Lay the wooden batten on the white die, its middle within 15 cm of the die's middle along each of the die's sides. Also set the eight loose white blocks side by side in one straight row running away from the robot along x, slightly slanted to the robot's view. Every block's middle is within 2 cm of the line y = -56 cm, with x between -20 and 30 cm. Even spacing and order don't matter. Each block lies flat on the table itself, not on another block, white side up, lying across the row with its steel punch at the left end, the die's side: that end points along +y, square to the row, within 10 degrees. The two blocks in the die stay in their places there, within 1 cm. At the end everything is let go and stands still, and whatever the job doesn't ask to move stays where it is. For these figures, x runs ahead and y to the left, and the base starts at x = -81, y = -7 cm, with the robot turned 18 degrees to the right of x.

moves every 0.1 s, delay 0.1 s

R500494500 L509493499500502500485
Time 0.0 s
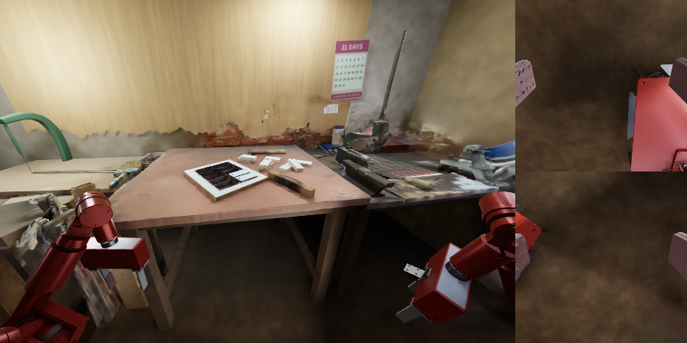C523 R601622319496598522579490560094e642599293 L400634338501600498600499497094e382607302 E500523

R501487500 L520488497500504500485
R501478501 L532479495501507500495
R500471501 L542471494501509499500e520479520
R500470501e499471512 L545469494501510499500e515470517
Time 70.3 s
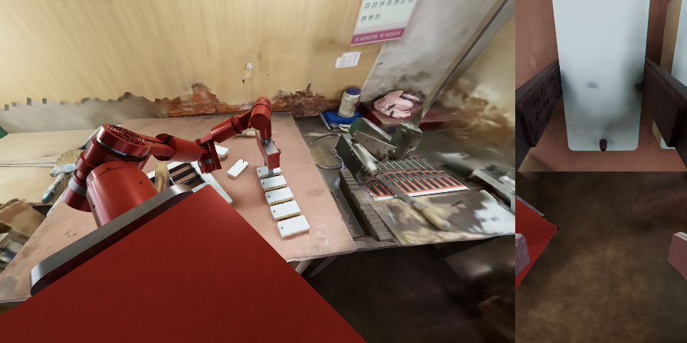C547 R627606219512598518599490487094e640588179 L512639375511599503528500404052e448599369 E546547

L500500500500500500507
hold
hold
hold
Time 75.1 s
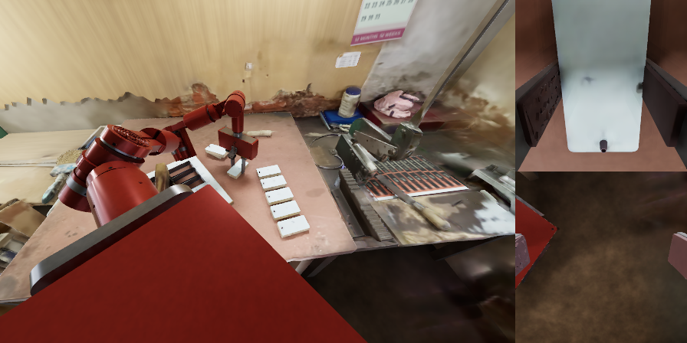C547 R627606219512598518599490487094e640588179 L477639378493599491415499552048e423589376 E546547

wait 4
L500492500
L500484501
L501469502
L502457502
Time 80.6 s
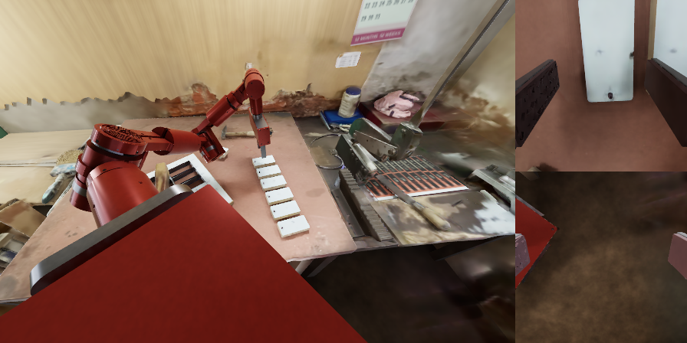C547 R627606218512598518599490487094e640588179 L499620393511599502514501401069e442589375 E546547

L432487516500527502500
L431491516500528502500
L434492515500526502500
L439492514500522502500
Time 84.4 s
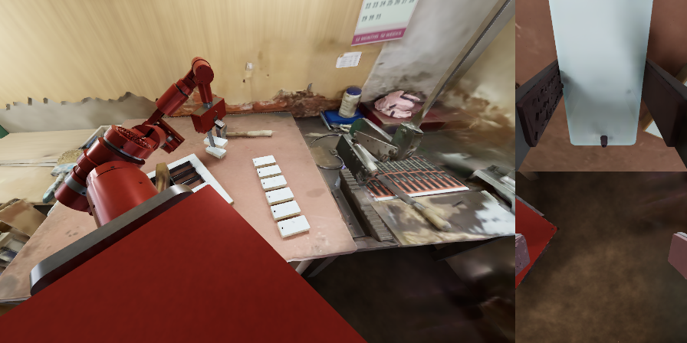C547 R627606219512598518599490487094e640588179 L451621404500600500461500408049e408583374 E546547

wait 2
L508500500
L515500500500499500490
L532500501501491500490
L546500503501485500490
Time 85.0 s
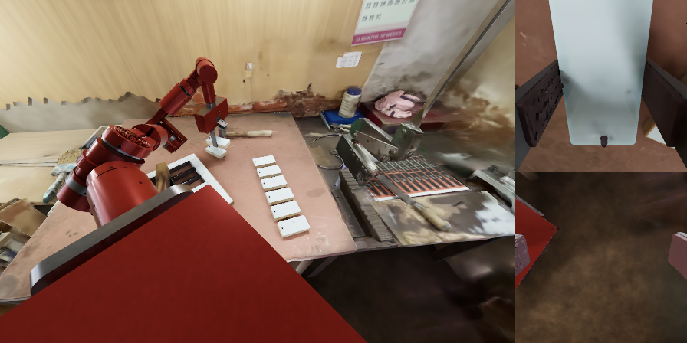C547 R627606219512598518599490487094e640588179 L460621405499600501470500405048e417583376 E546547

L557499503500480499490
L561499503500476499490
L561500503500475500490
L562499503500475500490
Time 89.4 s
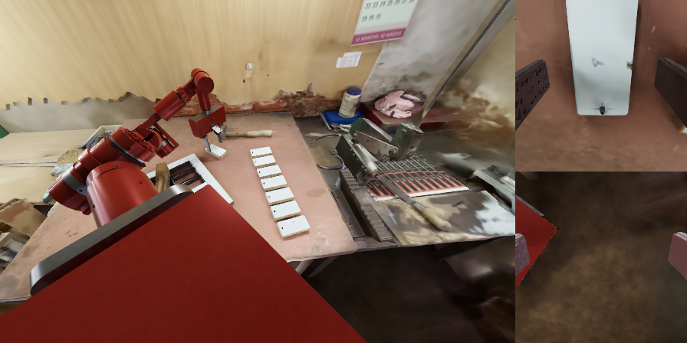C547 R627606219512598518599490487094e640588179 L446633409499600501446500416074e402586371 E546547

L500516499
L500512499
L500506500500500500460
L500501500500500500460
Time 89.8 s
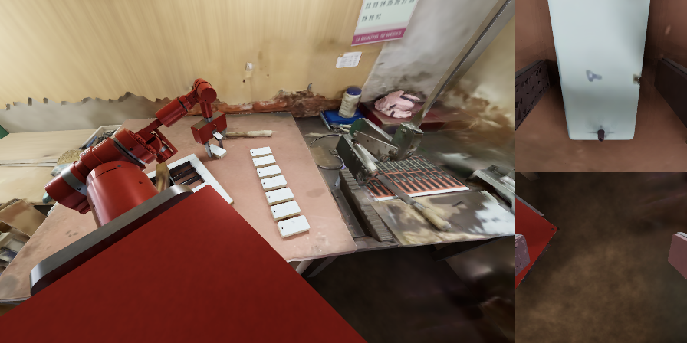C547 R627606219512598518599490487094e640588179 L447639409499600501446500416057e401589369 E546547

L500500500500500500460
L500500500500500500460
L500500500500500500460
L500499500500500500460
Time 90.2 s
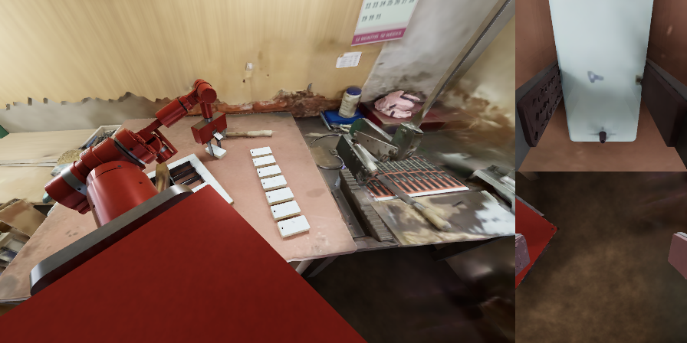C547 R627606219512598518599490487094e640588179 L447639409499600501446500416048e401589369 E546547

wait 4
L500492500
L500484500
L500468501
L500456500
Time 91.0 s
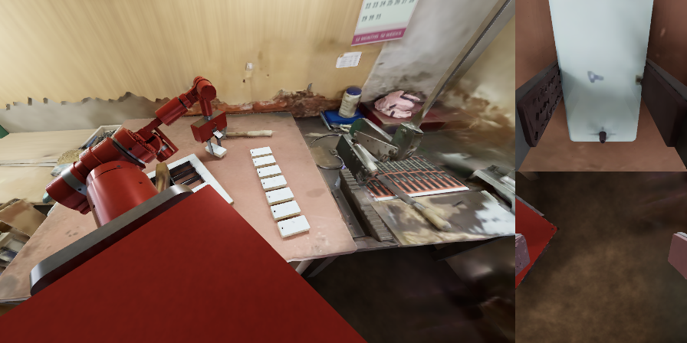C547 R627606219512598518599490487094e640588179 L447632408499600500446500416048e402586370 E546547

L500465501
L500477501
L501488500
L501497500e504502501
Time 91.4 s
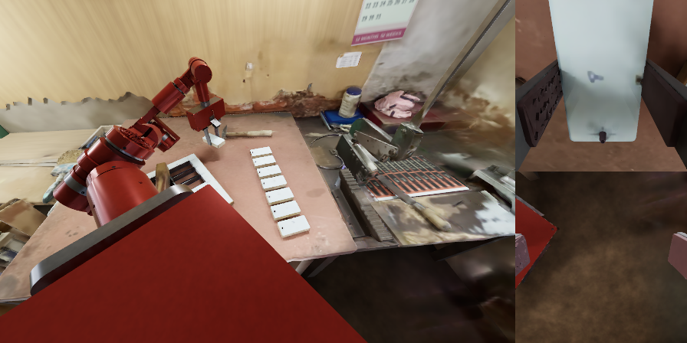C547 R627606219512598518599490487094e640588179 L447621409499600501446501416048e404580373 E546547

hold
hold
hold
hold
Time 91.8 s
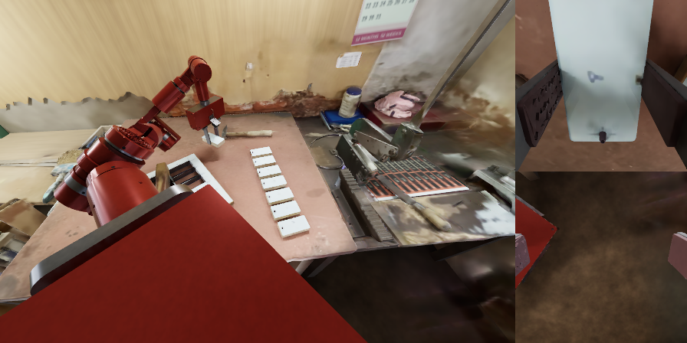C547 R627606219512598518599490487094e640588179 L447621409499600501446500416048e406580374 E546547

L507499502
L514500504500499500490
L531499509500490500490
L546499512500481500490
L555500514500475499490
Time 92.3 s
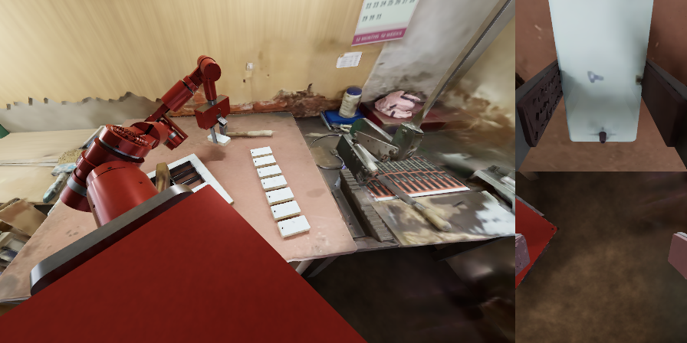C547 R627606218512598518599490487094e640588179 L462621413499600500465500406048e420579378 E546547

L560499516500470499490
L561500515500469500490
L561499515501469500490
L555513514500473500490
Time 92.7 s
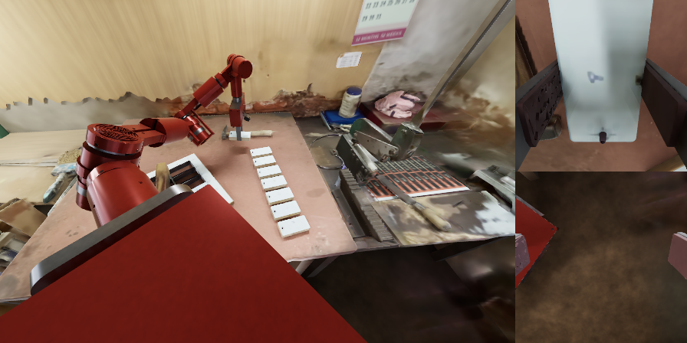C547 R627606218512598518599490487094e640588179 L484622420499600500508500400048e440577380 E546547

L551522513500477499490
L528531507500488499490
L510536500
L500528499
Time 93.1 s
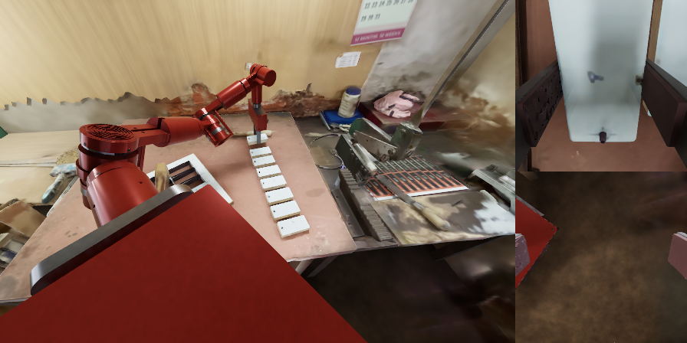C547 R627606218512598518599490487094e640588179 L498636423500600500528500404048e453577377 E546547

L500515499
L500506500500499500514
L500501500500499500511
L500500500500500501507
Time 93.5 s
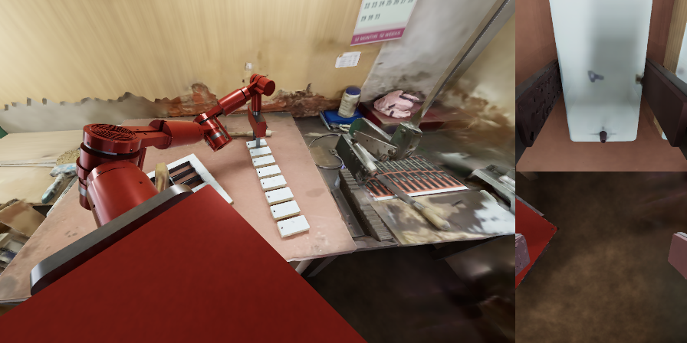C547 R627606218512598518599490487094e640588179 L497638423500600500528500404061e453580377 E546547

hold
hold
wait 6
L500490500
L500480500
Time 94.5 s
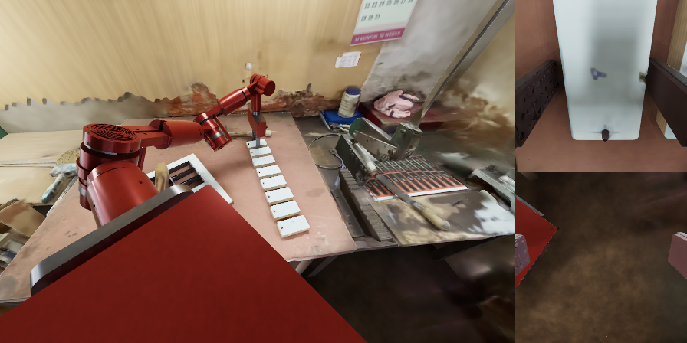C547 R627606218512598518599490487094e640588179 L497637423499600500528500404059e453578377 E546547

L498459496500500499520
L496443493500500499520
L489445480501500500507
L482452467
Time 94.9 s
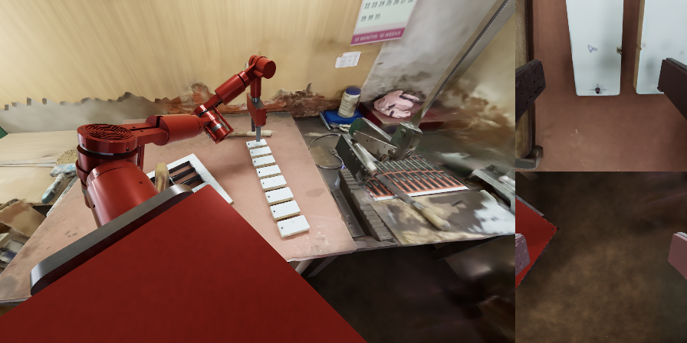C547 R627606218512598518599490487094e640588179 L494614416500600501528501404079e452573379 E546547

L485468473
L490482484
L496492493
L499498498
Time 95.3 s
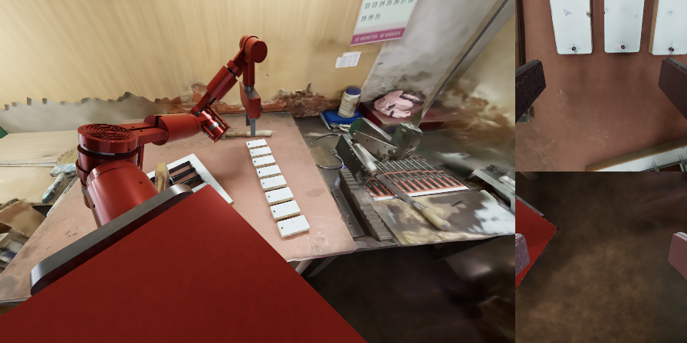C547 R627606219512598518599490487094e640588179 L490607410500600501528501404079e450573379 E546547

hold
hold
hold
hold
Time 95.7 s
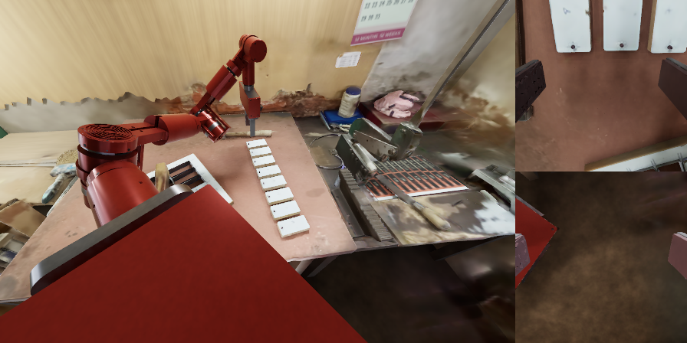C547 R627606218512598518599490487094e640588179 L490607410500600501528501404079e450573379 E546547

hold
hold
hold
hold
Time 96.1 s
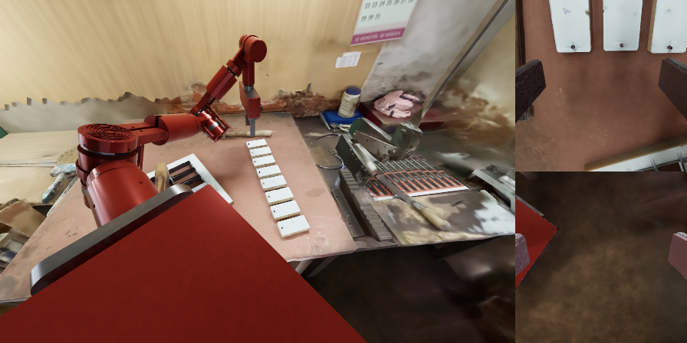C547 R627606218512598518599490487094e640588179 L490607410500600501528501404079e450573379 E546547

hold
hold
hold
hold
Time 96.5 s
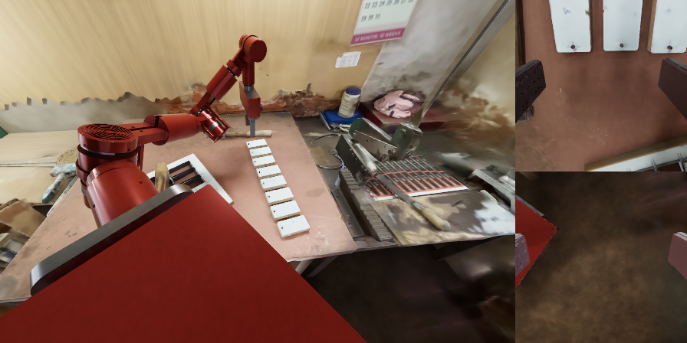C547 R627606218512598518599490487094e640588179 L490607410500600501528501404079e450573379 E546547

done
